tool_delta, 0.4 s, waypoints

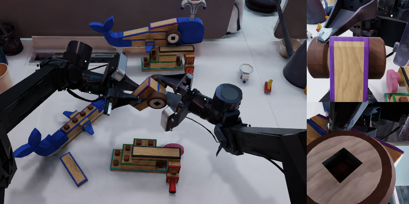R 26 517 491, -85 -5 52, 2 -100 -5, 51. L -30 526 467, 96 28 -3, -4 4 -100, 31. Camera 707, 1 77 64, 100 -1 0

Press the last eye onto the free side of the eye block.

R504499497500499500488 L499500500500500500487
